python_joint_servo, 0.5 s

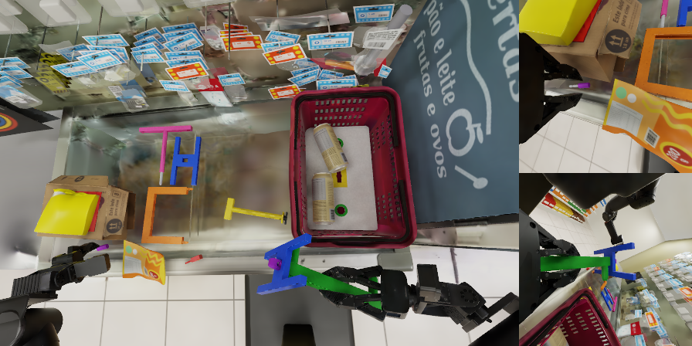R joints 43 -50 -4 -135 -38 16 51, 191 -70 239, 8 96 -27, 90 -18 -39, 29. L joints 24 37 39 -86 -56 -20 -64, 251 651 52, 23 22 -95, -95 -16 -27, 31. Camera 296 -6 882, 24 12 -96, -1 -99 -13
right.servo_j([0.752, -0.877, -0.077, -2.362, -0.669, 0.276, 0.894])
right.gripper.move(0.029)
left.servo_j([0.416, 0.637, 0.688, -1.500, -0.985, -0.349, -1.120])
left.gripper.move(0.031)

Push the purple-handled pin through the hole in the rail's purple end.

right.gripper.move(0.000)
left.servo_j([0.409, 0.637, 0.689, -1.502, -0.984, -0.346, -1.123])
